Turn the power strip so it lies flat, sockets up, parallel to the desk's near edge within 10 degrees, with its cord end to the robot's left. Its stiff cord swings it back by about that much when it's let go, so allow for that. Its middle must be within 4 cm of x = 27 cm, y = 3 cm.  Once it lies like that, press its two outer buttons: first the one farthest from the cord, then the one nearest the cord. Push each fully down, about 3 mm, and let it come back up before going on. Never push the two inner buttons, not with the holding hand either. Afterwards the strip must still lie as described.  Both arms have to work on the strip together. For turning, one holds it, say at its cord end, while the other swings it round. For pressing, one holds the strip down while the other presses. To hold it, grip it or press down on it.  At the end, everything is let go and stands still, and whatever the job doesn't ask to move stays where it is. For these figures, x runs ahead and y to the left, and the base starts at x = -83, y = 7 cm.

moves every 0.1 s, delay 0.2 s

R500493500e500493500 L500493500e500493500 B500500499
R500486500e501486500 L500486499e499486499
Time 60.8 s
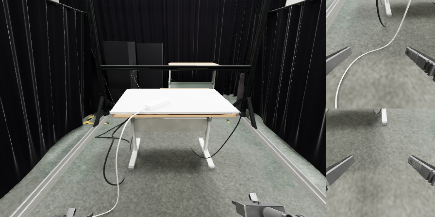C523 R599680384499569573600502500092e604637257 L404687373499564577600504499092e400639242 E500523

R500482500e501482500 L500483499e499482499
R500482500e500482500 L500483500e500482500
R500483500e500483500 L500482500e499483500
R500483500e500483500 L500483499e499483499
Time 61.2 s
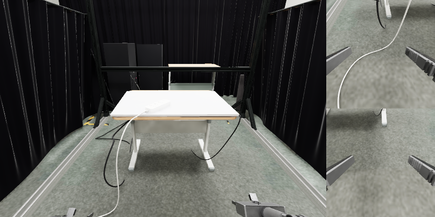C523 R599680384499569573600502500092e604638257 L404687373499564577600504499092e400640242 E500523

R500482500e500482500 L500483499e500482499
R500482500e501482500 L500483499e500482500
R500483500e501482500 L500483500e499483500
R500483500e500483500 L500483500e499483500
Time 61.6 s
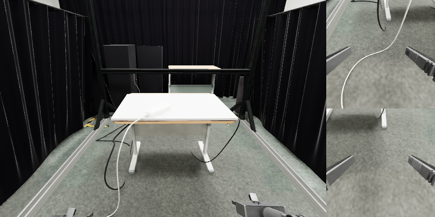C523 R599680384499569573600502500092e604638257 L404687373499564577600504499092e400640242 E500523

R500482500e500482500 L500482499e499482499
R500483500e500482500 L500483499e500482499
R500482500e500482500 L500483500e500483500
R500482500e501483500 L501482500e499483500
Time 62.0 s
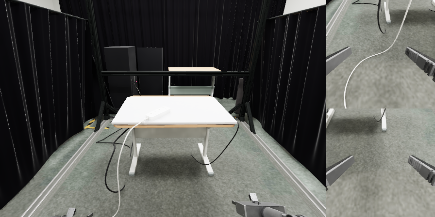C523 R599680384499569573600502500092e604638257 L404687373499564577600504499092e400640242 E500523

R500483500e501483500 L500482499e499483499
R500483500e500482500 L500483499e500482499
R500482500e500482500 L500483499e500482500
R500482500e500482500 L500483500e499482500
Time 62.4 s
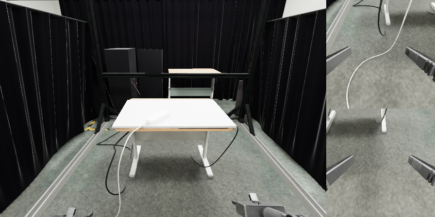C523 R599680384499569573600502500092e604638257 L403687373499564577600504499092e400640242 E500523

R500483500e500483500 L500483500e499483500
R500483500e501483500 L500482499e499483499
R500482500e501482500 L500482499e500482499
R500482500e500482500 L500483500e500482500
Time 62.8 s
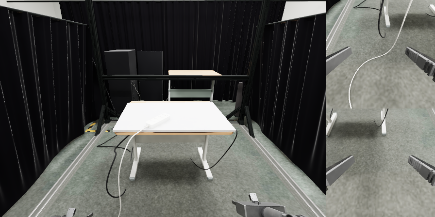C523 R599680384499569573600502500092e604638257 L403687373499564577600504499092e400640242 E500523

R500482500e500482500 L500483500e499482500
R500483500e501483500 L500483499e499483500
R500483500e501483500 L500483499e500483499
R500483500e500482500 L500483500e500482500
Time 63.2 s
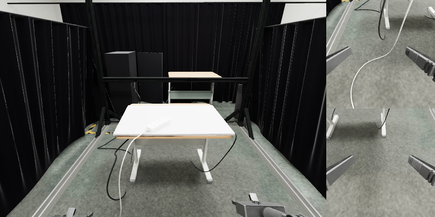C523 R599680384499569573600502500092e604638257 L403687373499564577600504499092e400640242 E500523

R500482500e500482500 L501482500e499482500
R500482500e500482500 L500482500e499482500
R500483500e500483500 L500483499e499483499
R500482500e501483500 L500482499e500483499
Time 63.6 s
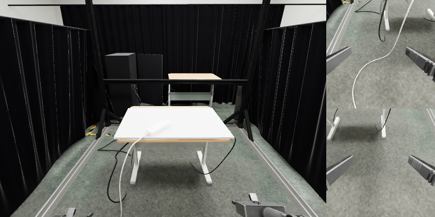C523 R599680384499569573600502500092e604638257 L403687373498564577600504499092e400640242 E500523

R500483500e501482501 L500483499e500482500
R500483500e500482500 L500483500e499482500
R500482500e500482500 L500482500e499482500
R500482500e500482501 L500482499e499483500
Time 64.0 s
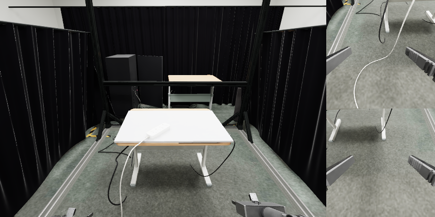C523 R599680384499569573600502500092e604638257 L403687373498564577600504499092e400640242 E500523

R500483500e500483500 L500483499e500483499
R500483500e501482500 L500483500e500483500
R500482500e501482500 L500483500e499482500
R500487500e500487500 L500487499e499487499
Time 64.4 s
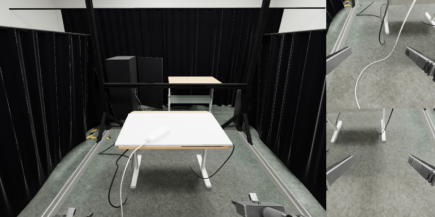C523 R599680384499569573600502500092e604639257 L403687373498564577600504499092e400641242 E500523

R500494500e500494500 L500494499e500494499
Re500497500 Le500497500
Re500497500 Le499497500
Re500497500 Le499497500
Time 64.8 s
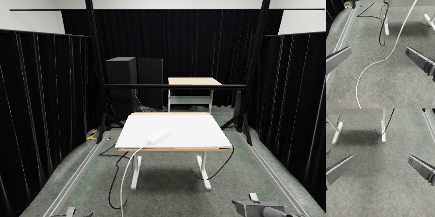C523 R599679384499569573600502500092e604638257 L403687373498564577600504499092e400640242 E500523

Re500497500 Le500497500
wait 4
R493497500500499500460 L505497498500501500500
R487495500499497500460 L510494496500503500500
R472490500498493499460 L520488492499506500500
R459485501498491499460 L528482489498508500500
R448481501498489499460 L536478486498510500500
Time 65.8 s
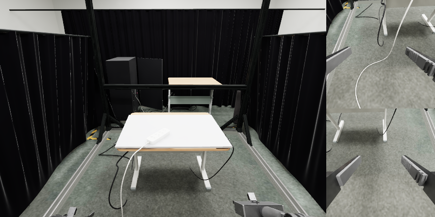C523 R595678383497570572600502503062e603638258 L407684372501564577600504496092e399640241 E500523

R442479500498487498460 L541475483499511500500
R440478500498486498471 L543475482499511500500
R440478500497486499484 L543475483498512500500
R439478500497487499500 L543474483498512500500
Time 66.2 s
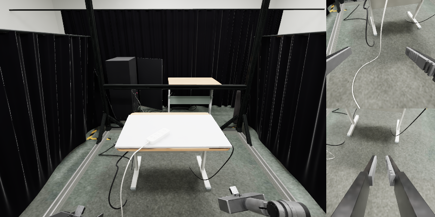C523 R572671383486573567598500521009e597636265 L423674365513566574598504480092e398640241 E500523

R439478500497487498500 L542473483498511500500
R439477500497486498500 L542474483498511500500
R439477500497487499500 L543473484499512500500
R440477500498487499500 L543473484499512500500
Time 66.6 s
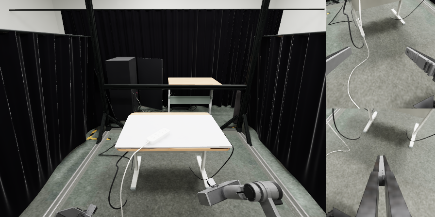C523 R542660383473577558590499543000e586630278 L444662356527569568592503461092e399640246 E500523

R439477500498486498500 L542473483498512500500
R439477499497486498500 L543473483498512500500
R439477499497487499500 L543473484499511500500
R446479500498488499500 L538476485499510500500
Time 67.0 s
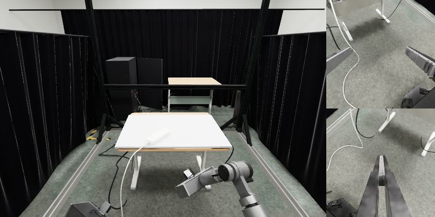C523 R516651383464580548579499561000e574619289 L463651349538570560583501445092e405640255 E500523

R453481500498489499500 L533478488499509499500
R468487500499493499500 L523485492500506500500
R481491500500496500500 L513491495500504500500
R491496500 L506496497
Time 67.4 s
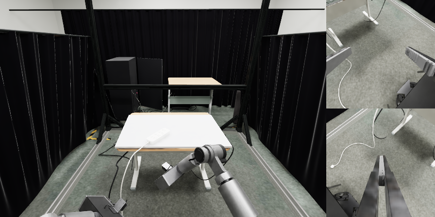C523 R495644382458582540569501572000e565608297 L477642344546571554576500435092e412638263 E500523

R497499500 L501499500
L500500500
hold
hold
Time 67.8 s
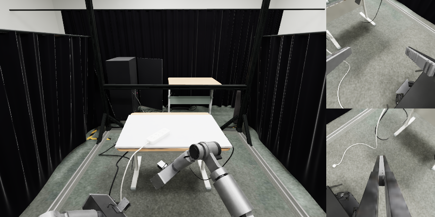C523 R494644382457582539568501573000e564606298 L479641343547571553574500433092e413638265 E500525

E500612
E500612
E500565
E500516
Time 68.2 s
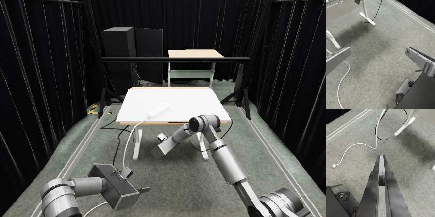C542 R494640380457582539568501573000e564601296 L479637340547571553574500433092e413634262 E500535

hold
hold
B505500500
B510499500
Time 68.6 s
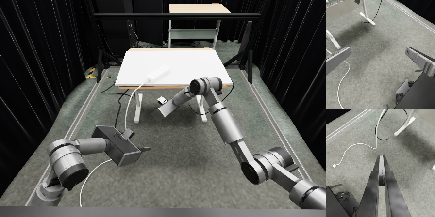C545 R494639380457582539568501573000e564601296 L479636340547571553574500433092e413633263 E500545

B514499500
B517499501
B518498501
B518498501
B518498501
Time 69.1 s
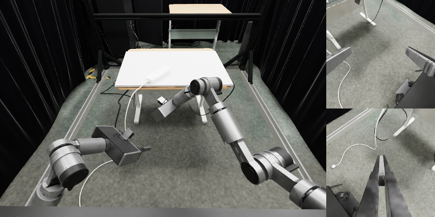C545 R494639380457582539568501573000e564601296 L479636340547571553574500433092e413633262 E500545

B518498500
B518498501
B518498501
B518497501
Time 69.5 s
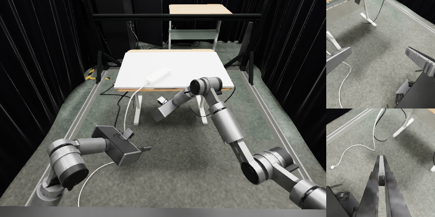C545 R494639380457582539568501573000e564601296 L479636340547571553574500433092e413633262 E500545

B518497501
B518497501
B518498501
B518498501
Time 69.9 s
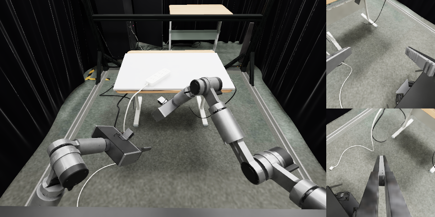C545 R494639380457582539568501573000e563601296 L479636340547571553574500433092e413633262 E500545

B518498501
B518498501
B518498501
B518498500
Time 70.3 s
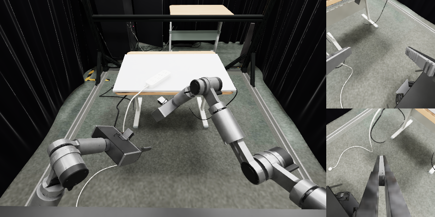C545 R494639380457582539568501573000e564601296 L479636340547571553574500433092e413633262 E500545

B518498501
B518497501
B518497501
B518497501
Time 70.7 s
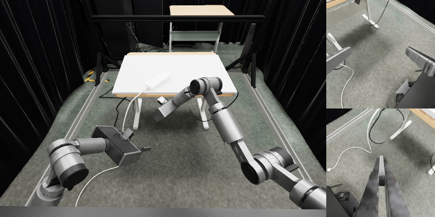C545 R494639380457582539568501573000e564601296 L479636340547571553574500433092e413633262 E500545

B518498501
B518498501
B518498501
B518498501
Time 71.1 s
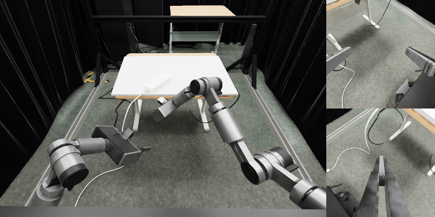C545 R494639380457582539568501573000e564601296 L479636340547571553574500433092e413633262 E500545

B518498501
B518498501
B518497500
B518497500
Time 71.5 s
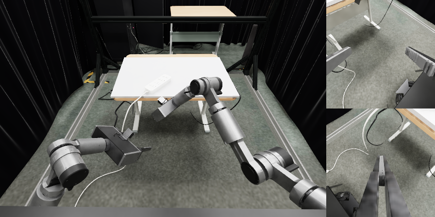C545 R493639380457582539568501573000e564601296 L479636340547571553574500433092e413633262 E500545

B518497501
B518498501
B518498501
B518498501
